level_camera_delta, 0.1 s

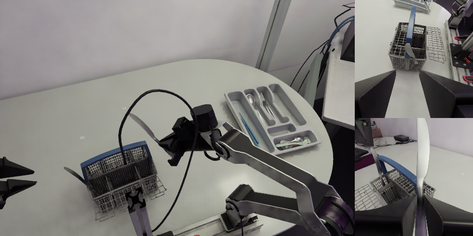R -45 639 462, -80 51 31, 39 4 92, 11. L -395 619 332, 62 69 38, 53 -1 -85, 39. Camera 867, 0 75 66, 100 0 0

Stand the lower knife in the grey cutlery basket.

R467495478504494506489 L500500500500500500501
